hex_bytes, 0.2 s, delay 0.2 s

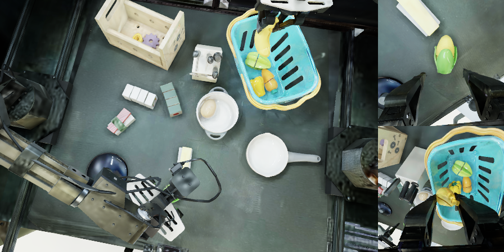R 173 487 321, -22 97 5, 97 22 12, 29. L -67 636 -62, 12 99 12, 66 1 -75, 67. Camera 699, 0 98 20, 100 0 0

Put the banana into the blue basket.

81F82280E7DB7D8842FFF80080080080080080001C
